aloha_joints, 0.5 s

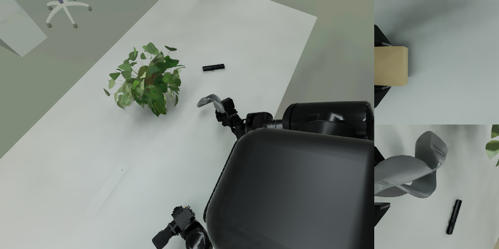R joints 46 -35 6 -113 -47 3 -53, 244 -436 96, 57 -55 -62, -58 -80 18, 44. L joints 3 35 -70 -113 113 -52 73, 165 115 26, 0 0 -100, 94 -33 0, 48. Camera 183 43 954, 19 -34 -92, -87 -50 0
[0.050, 0.616, -1.228, -1.978, 1.968, -0.906, 1.269, 0.44, 0.807, -0.607, 0.103, -1.973, -0.821, 0.056, -0.923, 0.41]

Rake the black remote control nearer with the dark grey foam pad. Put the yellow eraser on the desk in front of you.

[0.054, 0.598, -1.219, -1.924, 1.997, -0.882, 1.223, 0.67, 0.922, -0.664, -0.250, -1.923, -1.147, 0.162, -0.814, 0.00]
